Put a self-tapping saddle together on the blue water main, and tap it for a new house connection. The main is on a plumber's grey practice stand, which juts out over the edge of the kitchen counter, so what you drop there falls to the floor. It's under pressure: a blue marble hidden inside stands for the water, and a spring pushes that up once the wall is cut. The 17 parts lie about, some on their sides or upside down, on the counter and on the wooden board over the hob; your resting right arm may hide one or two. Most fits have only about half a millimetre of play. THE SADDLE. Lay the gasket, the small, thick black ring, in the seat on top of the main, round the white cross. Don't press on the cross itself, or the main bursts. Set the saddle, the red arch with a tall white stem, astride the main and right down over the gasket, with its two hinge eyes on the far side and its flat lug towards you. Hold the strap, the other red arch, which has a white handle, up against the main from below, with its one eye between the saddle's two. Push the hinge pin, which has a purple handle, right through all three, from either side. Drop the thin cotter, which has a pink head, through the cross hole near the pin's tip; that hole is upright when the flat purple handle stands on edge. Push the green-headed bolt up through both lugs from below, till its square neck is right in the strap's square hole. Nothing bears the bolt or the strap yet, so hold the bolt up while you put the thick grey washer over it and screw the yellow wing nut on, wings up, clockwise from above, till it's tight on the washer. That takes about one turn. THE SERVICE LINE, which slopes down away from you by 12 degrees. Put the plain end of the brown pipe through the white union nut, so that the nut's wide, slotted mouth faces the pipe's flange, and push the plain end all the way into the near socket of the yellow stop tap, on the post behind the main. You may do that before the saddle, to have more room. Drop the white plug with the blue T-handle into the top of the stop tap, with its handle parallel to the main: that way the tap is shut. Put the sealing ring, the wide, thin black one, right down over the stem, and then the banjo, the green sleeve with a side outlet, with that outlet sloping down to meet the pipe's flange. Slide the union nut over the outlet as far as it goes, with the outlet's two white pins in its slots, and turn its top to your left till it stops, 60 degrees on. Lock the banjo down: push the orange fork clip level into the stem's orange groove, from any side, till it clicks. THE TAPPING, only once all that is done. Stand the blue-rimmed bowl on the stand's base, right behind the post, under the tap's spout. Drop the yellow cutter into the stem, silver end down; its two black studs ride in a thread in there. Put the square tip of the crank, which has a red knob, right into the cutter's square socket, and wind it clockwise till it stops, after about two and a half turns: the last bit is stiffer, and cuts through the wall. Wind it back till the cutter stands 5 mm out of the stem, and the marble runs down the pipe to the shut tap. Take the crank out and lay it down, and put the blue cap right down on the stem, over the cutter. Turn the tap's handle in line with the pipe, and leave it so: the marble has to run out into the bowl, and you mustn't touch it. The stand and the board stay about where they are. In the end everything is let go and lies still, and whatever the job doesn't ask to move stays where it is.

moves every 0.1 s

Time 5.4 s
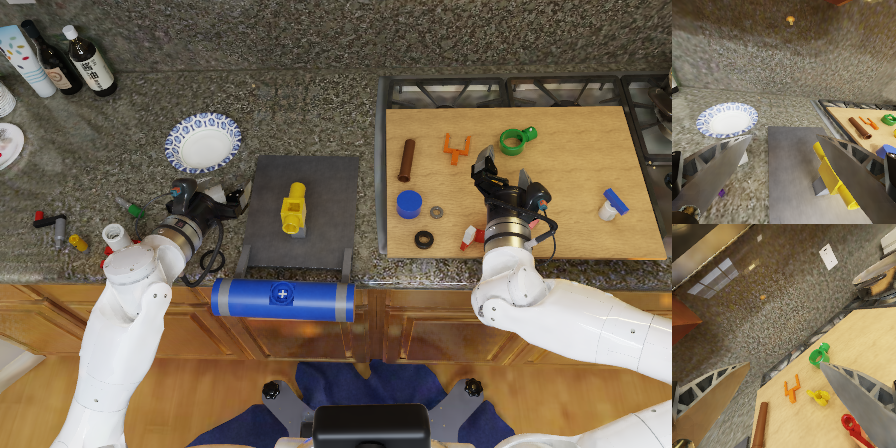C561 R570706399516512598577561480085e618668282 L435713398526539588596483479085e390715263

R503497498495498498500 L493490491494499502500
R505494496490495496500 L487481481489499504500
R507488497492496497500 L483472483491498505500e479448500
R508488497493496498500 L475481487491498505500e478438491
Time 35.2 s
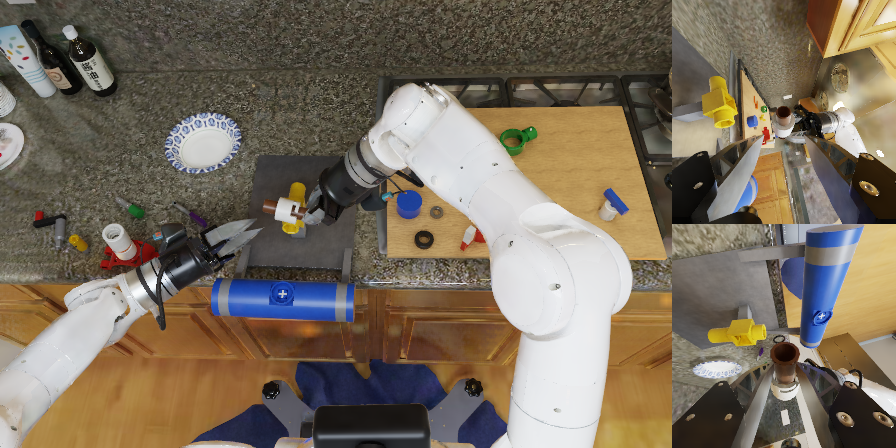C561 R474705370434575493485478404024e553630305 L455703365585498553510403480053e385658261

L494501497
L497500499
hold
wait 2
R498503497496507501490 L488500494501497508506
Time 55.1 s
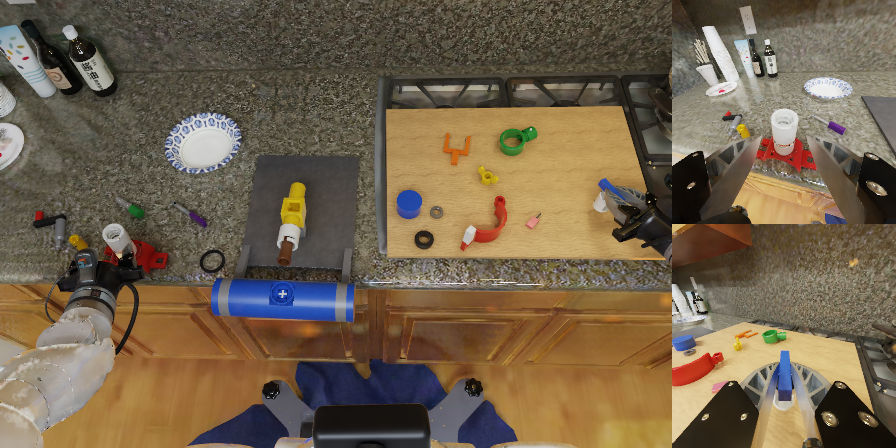C561 R620723391456526586589501546011e624675259 L375725368478547585597511520058e410624257

R464488501499493500490
R464490502500493501490
R476490502501495501490
R476490502500496501490e499496502
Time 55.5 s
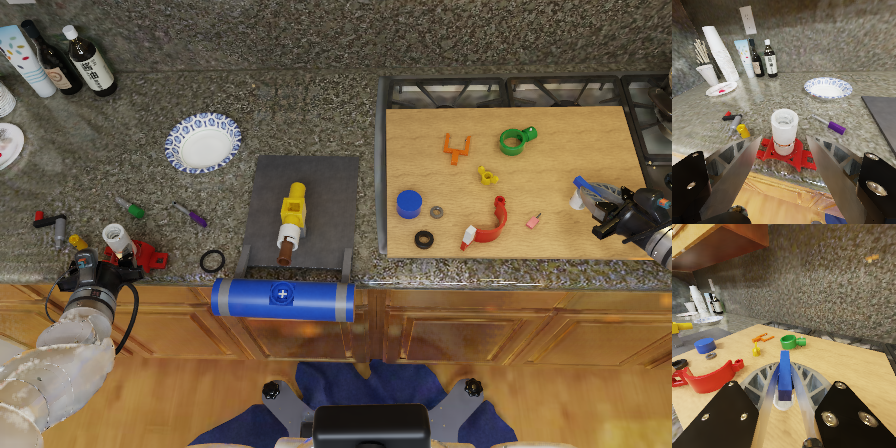C561 R608720391448527581585503553011e624674259 L375725368478547585597511520058e410624257

R469491502499495500490e499496502
R462489502500493500490
R475491502501495500490
R475492502500495501490
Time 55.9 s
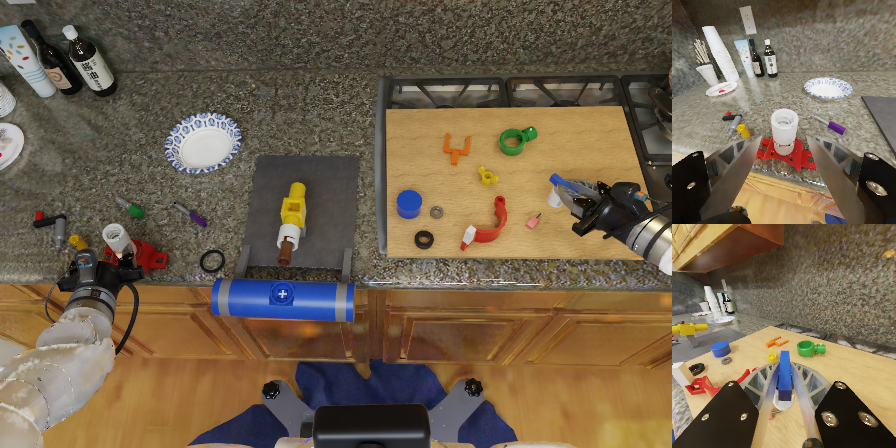C561 R596717391442528577580503559011e624675259 L375725368478547585597511520058e410624257

R469492502499494501490
R461489502500493502490
R474491502501496502490e500521501
R474490502502495502490
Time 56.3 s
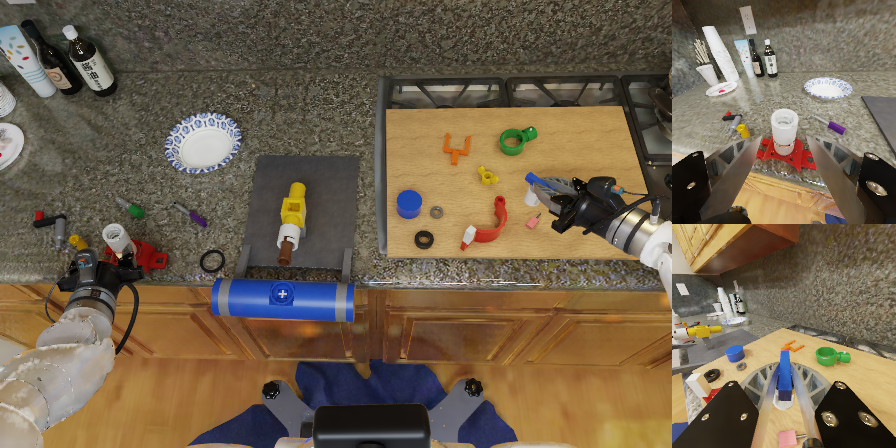C561 R584716391436529571576505565011e624684260 L375725368478547585597511520058e410624257

R469492502500494500490
R461488503501493502490e494542511
R473487503502495502490e495527509
R473489502501495502490
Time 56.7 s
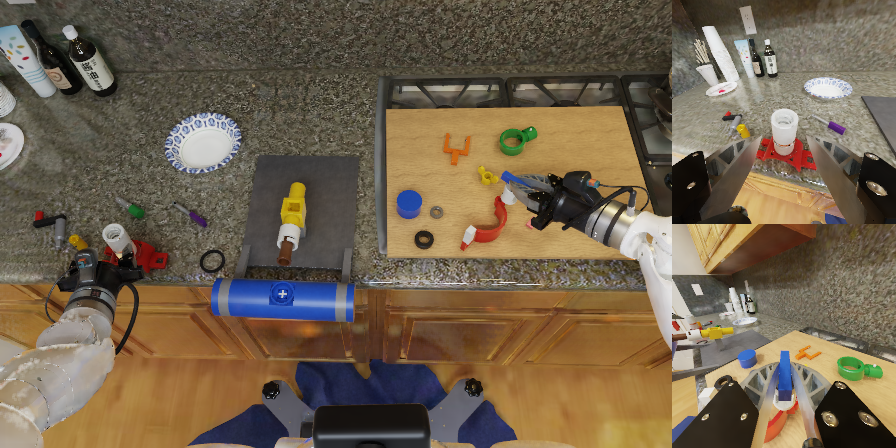C561 R572714392431529566570507571011e623696264 L375725368478547585597511520058e410624257

R469492502500494501490
R461492501500493502490
R473494501500495501490
R473494501500495501490
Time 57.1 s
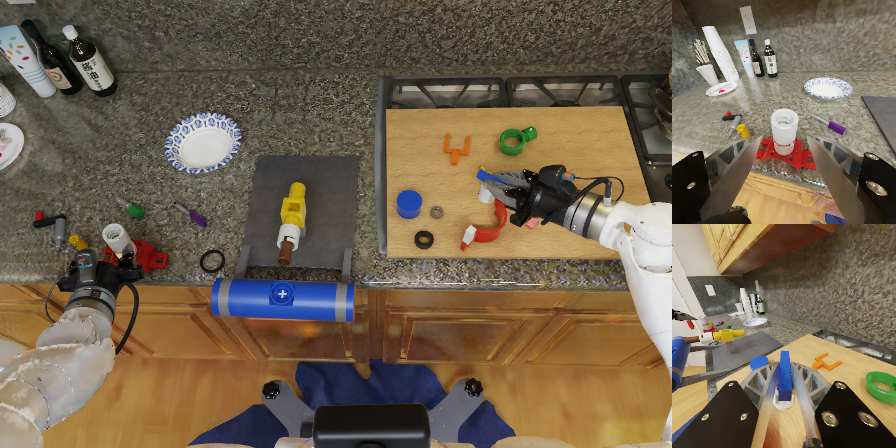C561 R560712392425529560564508576011e620702269 L375725368478547585597511520058e410624257

R468495502500494501490
R461494501500493501490
R473495500500495501490
R474495500500495501490
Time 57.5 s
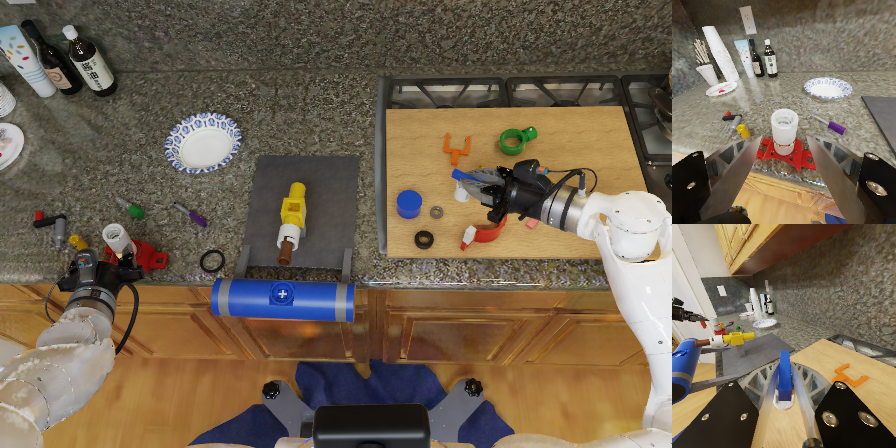C561 R548711392421529554558509581011e617706276 L375725368478547585597511520058e410624257

R469497502499494501490
R462495501500493502490
R474496501500495501490
R474497501500495501490
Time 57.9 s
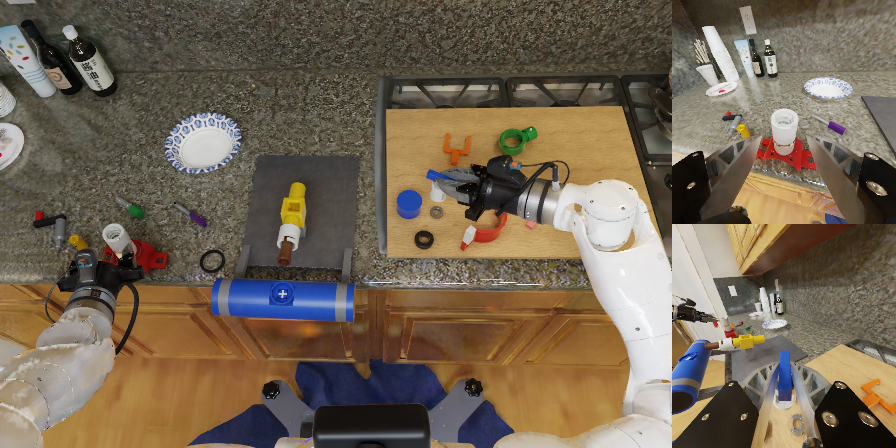C561 R536710392416528547551511585011e613709282 L375725368478547585597511520058e410624257

R469497502500495501490
R462498501499493501490
R475498501499495501490
R475497501500495501490
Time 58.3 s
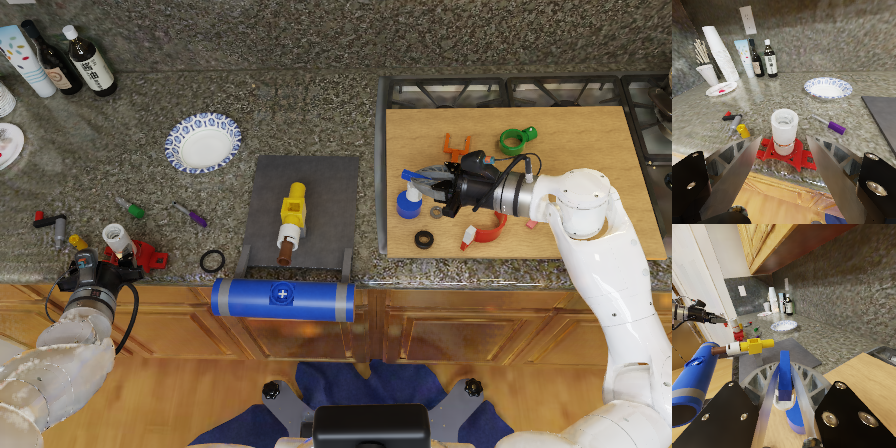C561 R524710392413528540544512589011e608711290 L375725368478547585597511520058e410624257

R470499502500494501490
R461498501499493501490
R474499501499496501490
R474498501500495501490
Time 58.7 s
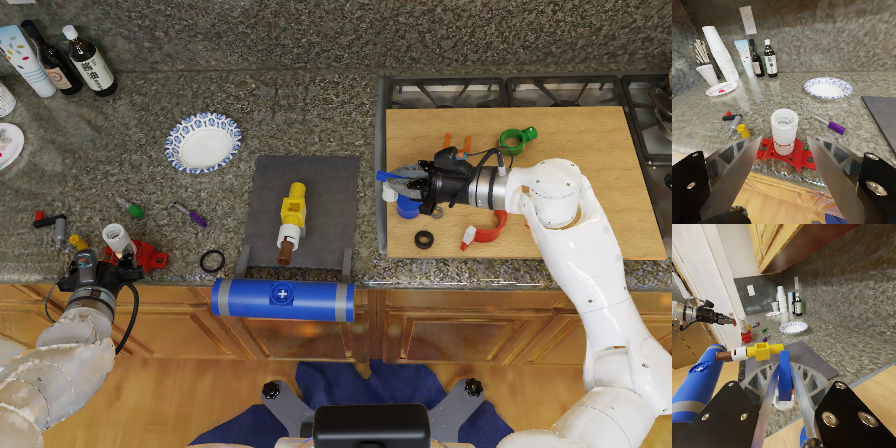C561 R512710393410528532537514592011e603712297 L375725368478547585597511520058e410624257

R470500502499494501490
R462499501499493501490
R475500501500496501490
R475500501500495501490
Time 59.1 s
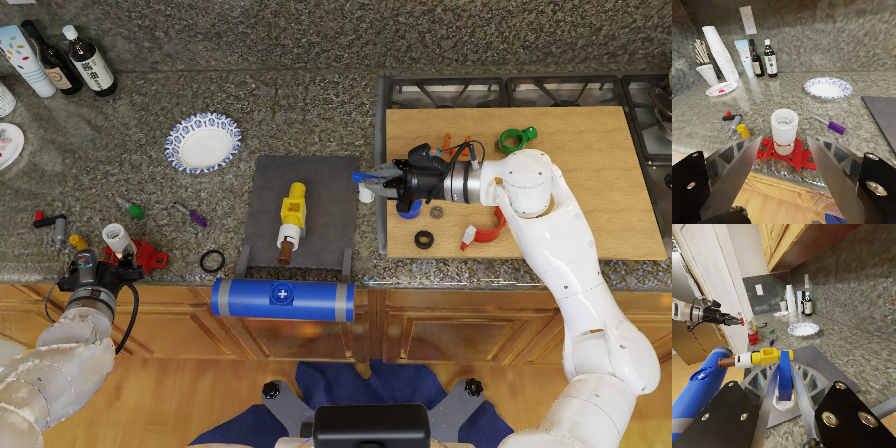C561 R500710393407527525530515594011e596712303 L375725368478547585597511520058e410624257

R470501502499494501490
R461500501499493501490
R474500501500496501490
R475500501500495501490
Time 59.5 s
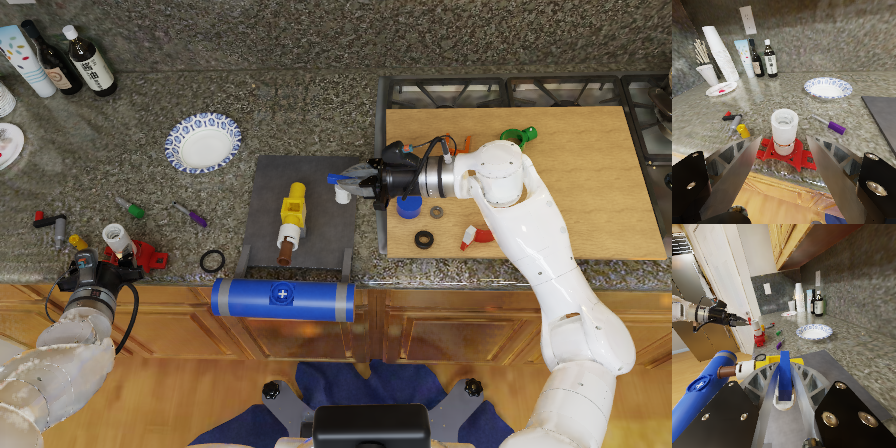C561 R488711393405527517522517596011e588711310 L375725368478547585597511520058e410624257

R470501502499494501490
R462501501499493501490
R474501501500496501490
R477501501500496500490
